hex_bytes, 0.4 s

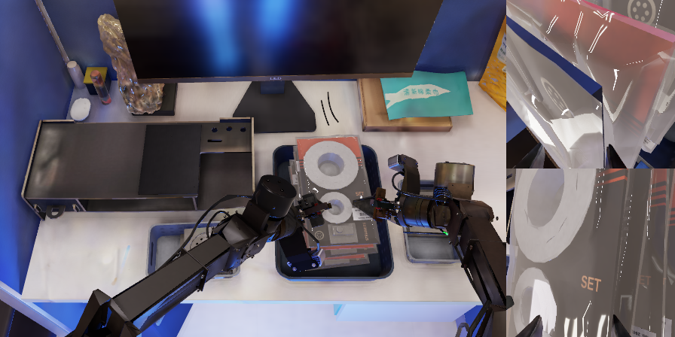R 216 861 427, -69 60 41, 71 68 19, 44. L 114 860 419, 63 59 50, -71 70 8, 41. Camera 1005, 0 86 51, 100 0 0

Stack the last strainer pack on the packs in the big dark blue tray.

81883579980E8077FE7147D783B79D8018097FF63D
